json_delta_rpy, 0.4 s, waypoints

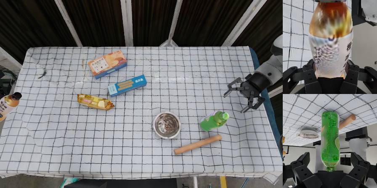R 495 -379 158, -66 61 -43, -68 -73 0, 85. L 346 605 149, -51 -31 -80, -82 -10 56, 54. Camera 223 2 852, 36 3 -93, 12 -99 1

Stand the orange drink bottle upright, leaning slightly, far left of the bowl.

{"right": {"position": {"x": -0.3, "y": 0.0, "z": 0.5}, "rotation": {"roll": 0.5, "pitch": 0.2, "yaw": -0.1}}, "left": {"position": {"x": -50.7, "y": -37.6, "z": 10.6}, "rotation": {"roll": -17.6, "pitch": -2.8, "yaw": -18.9}, "grip": 0.18}}
